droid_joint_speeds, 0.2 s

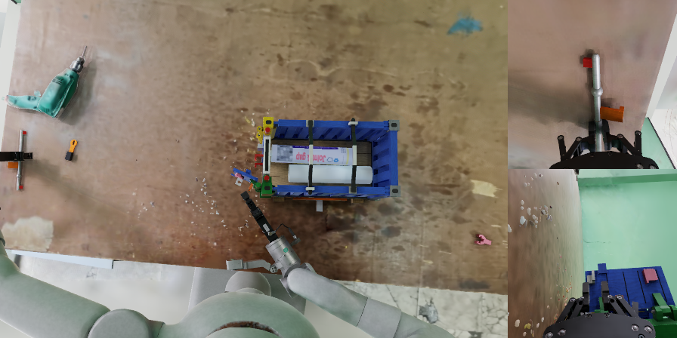R joints 10 40 -78 -112 -61 32 -19, 312 61 69, 74 68 0, 0 0 100, 16. L joints -75 75 102 -38 121 -48 48, 328 717 14, 17 4 -98, -16 99 1, 9. Camera 265 32 1150, 12 2 -99, 16 -99 0

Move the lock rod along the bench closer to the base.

[0.00, 0.00, 0.00, 0.00, 0.00, 0.00, 0.00, 0.77, -0.03, -0.02, 0.00, 0.03, 0.05, -0.01, 0.03, 1.00]
